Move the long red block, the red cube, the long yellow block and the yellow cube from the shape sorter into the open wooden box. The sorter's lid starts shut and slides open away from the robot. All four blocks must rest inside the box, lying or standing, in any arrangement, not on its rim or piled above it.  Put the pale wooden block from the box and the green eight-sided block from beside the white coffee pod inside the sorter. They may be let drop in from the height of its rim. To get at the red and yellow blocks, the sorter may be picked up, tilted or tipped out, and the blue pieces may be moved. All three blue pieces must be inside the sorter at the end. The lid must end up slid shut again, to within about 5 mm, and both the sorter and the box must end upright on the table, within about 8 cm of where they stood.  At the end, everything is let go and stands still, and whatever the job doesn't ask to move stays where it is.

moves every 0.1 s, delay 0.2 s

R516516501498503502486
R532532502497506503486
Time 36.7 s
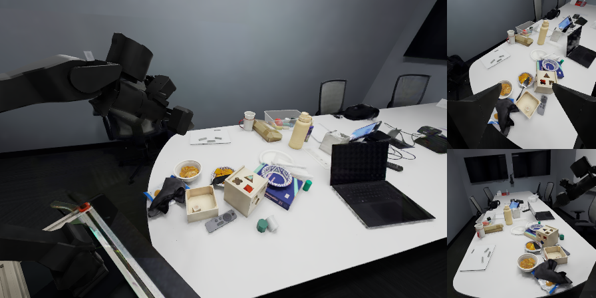C536 R469554356545561565583498444087

R545546502495508505477
R549549502495508505490
R551551502495509506474
R551551503495509505489
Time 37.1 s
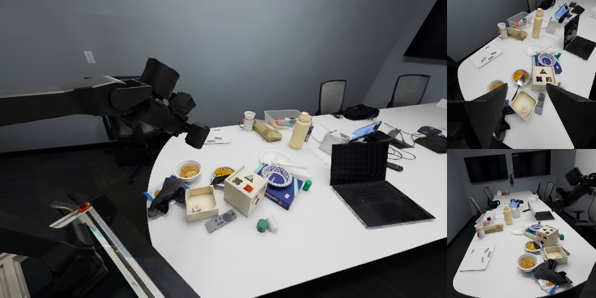C536 R482567356547567558577500437058

R551550503495509505474
R551549503495509505489
R550549503495509505476
R550549503495509505492
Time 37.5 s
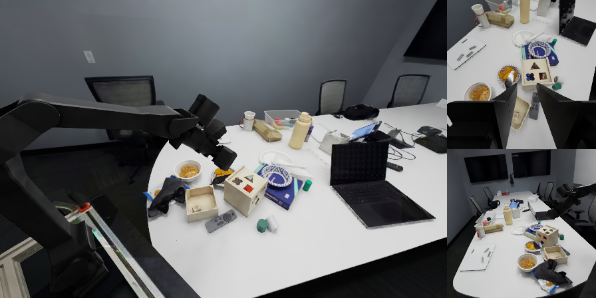C536 R502589358548575546569500428025

R541551504496506504485
R532553505497504503500
R518545506
R510535505
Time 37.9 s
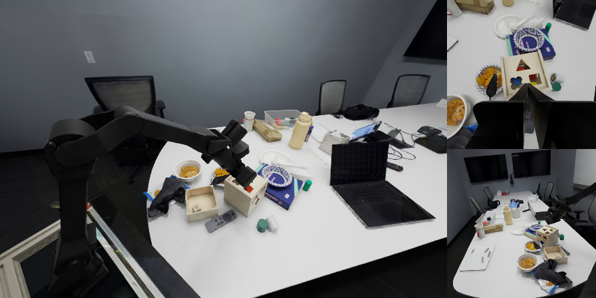C536 R520610359547581536561499421000

R504517503
R501505502
R500498501
R500498501
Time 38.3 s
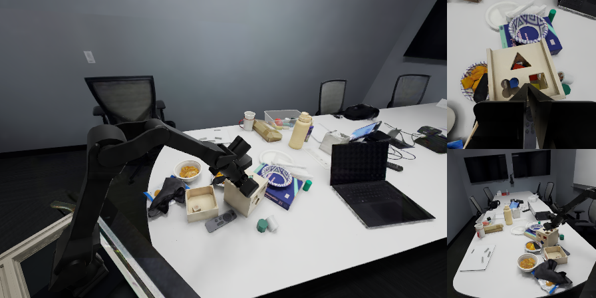C536 R523622360547581534560499420000

R501498501
R501498501
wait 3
R499510499
R499519499
R499521499
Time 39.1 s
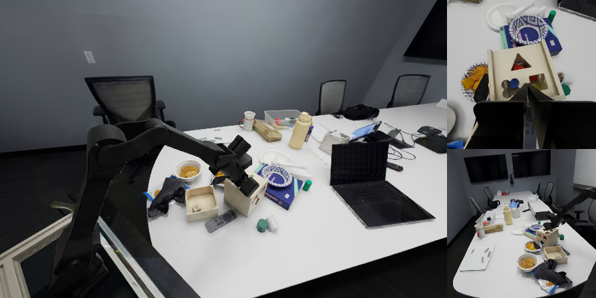C536 R523622361547581535560499420000

R499515499
R505506506
R510505511
R513504514500499500500
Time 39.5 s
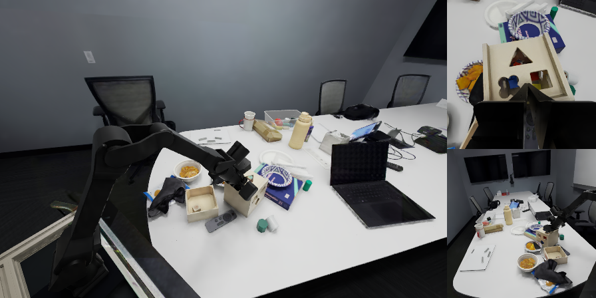C536 R523627361548580536561499420000

R513504514
R513504514
R514503514
R513503513
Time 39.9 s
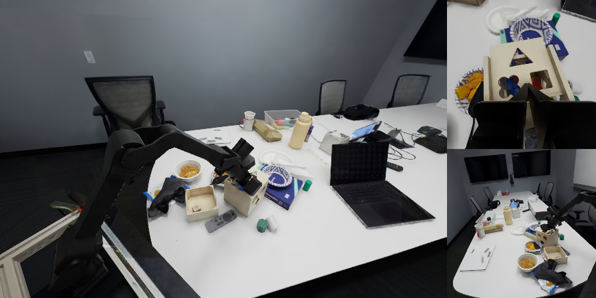C536 R529627367549579536561499421000

R512503514499499501500
R512504514
R513503514
R514504514500499501500
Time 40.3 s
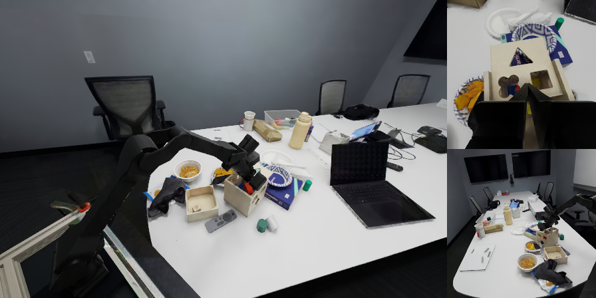C536 R534627373548580536562499421000

R513504514
R513504514
R513504514
R508493508
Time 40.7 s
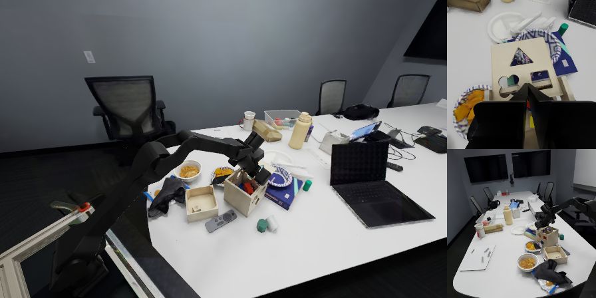C536 R540627380547580537563499422000

R502483502
R492479498497498503514
R484476498496497504509
R470488495492495508523
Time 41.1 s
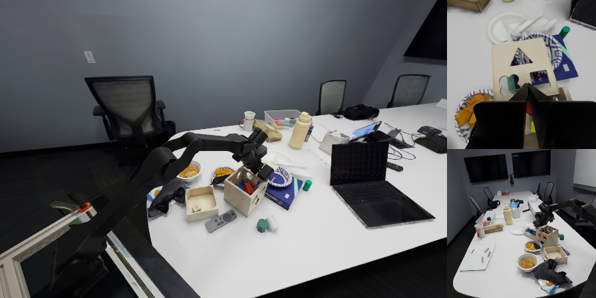C536 R542624382546581536563499422000

R460499492489493511514
R455504491488492513528
R455503491488493513518
R461502492490494511523
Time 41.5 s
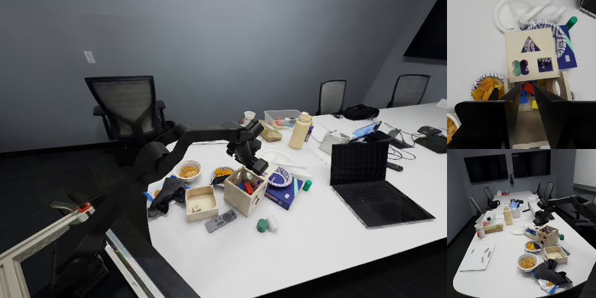C536 R529619379534590528568497427024

R467502493491495510512
R482501496495497506511
R494500499
hold
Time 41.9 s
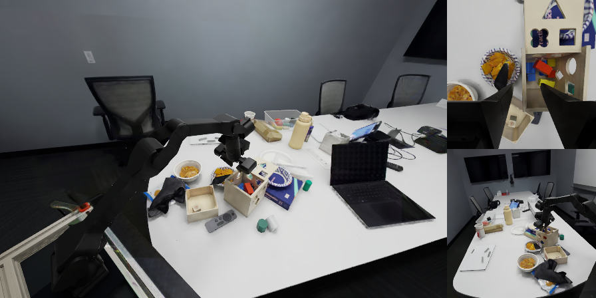C536 R515620376518597518574498433047

hold
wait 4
R502512502500500500494
R504521507501499499494
R505525506500499500494
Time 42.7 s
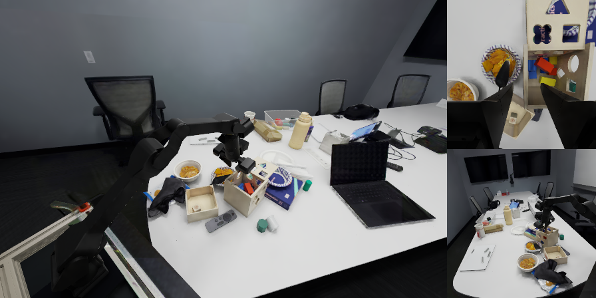C536 R514620376517597517575498433047

R504522504
R504518504
R503519504
R502512502500500500462
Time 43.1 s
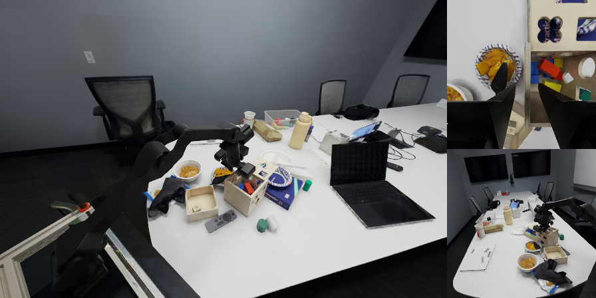C536 R516629378517597517575498434039

R501504500500500500462
R500500499500500500474
R500499500500500500493
R500500500500500500493
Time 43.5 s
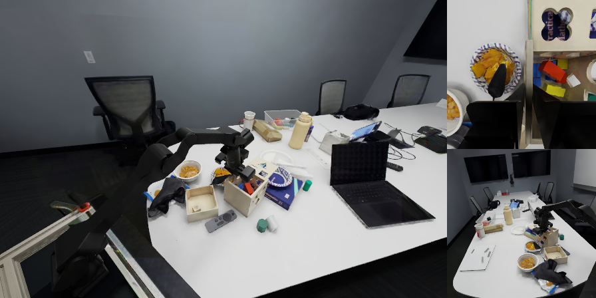C536 R516633379517597517575498434008

R500500500500500500493
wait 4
R499486499500500497493
R499473498499500495493
R498464498498500493493
R500458500499500492493
R498462495499490493493
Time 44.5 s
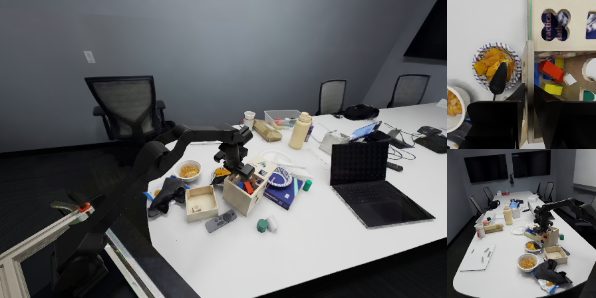C536 R515628378520597516575496435007

R495469490498480495493
R494483486496471497493
R494493485496467499493
R494498484497465499493
